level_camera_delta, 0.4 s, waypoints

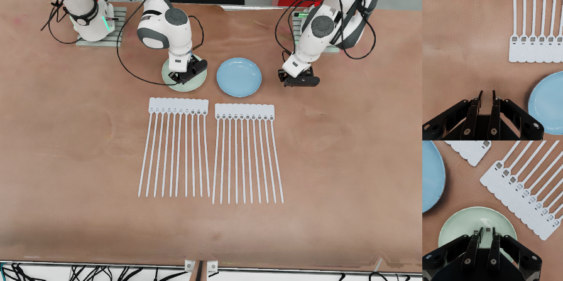R -102 1000 612, 0 100 -3, -78 -2 -63, 27. L 349 981 585, 0 100 1, -100 0 3, 27. Camera 1022, 1 95 31, 100 -1 0

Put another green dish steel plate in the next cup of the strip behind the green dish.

R500504500500500500500 L501501500500500500499
